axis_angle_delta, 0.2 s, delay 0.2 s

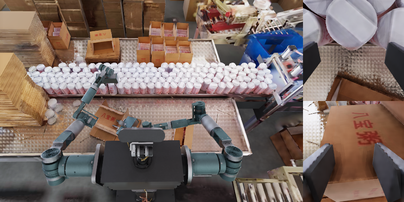R 364 202 165, 46 79 -41, 87 -50 0, 40. L 705 274 192, 26 -1 -97, 0 -100 1, 71. Camera -179 -14 1314, 54 -3 -84, -2 -100 2

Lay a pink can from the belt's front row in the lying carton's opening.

right position: 0.0 -0.1 -0.3; rotation: -0.69 0.63 -0.35 1.4; gripper: 4.0
left position: -0.4 0.2 -2.8; rotation: 0.24 -0.97 0.04 2.2; gripper: 6.7
